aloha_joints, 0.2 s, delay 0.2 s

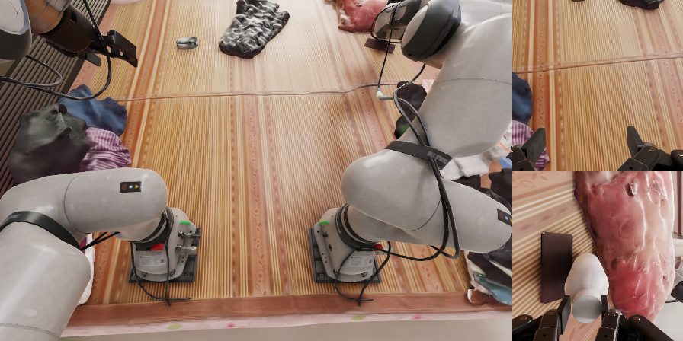R joints -23 57 1 -68 -11 172 -81, 870 -634 201, 68 -29 -67, 62 -25 74, 38. L joints 7 -64 3 -164 -2 127 12, 345 335 380, 45 -1 -89, -4 -100 0, 89. Camera -96 -6 712, 41 0 -91, 0 -100 0
[0.123, -1.108, 0.055, -2.869, -0.043, 2.220, 0.206, 1.00, -0.398, 0.986, 0.020, -1.187, -0.192, 3.010, -1.408, 0.42]

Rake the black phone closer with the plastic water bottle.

[0.123, -1.108, 0.055, -2.869, -0.043, 2.220, 0.206, 1.00, -0.427, 0.821, 0.061, -1.381, -0.183, 2.909, -1.444, 0.00]
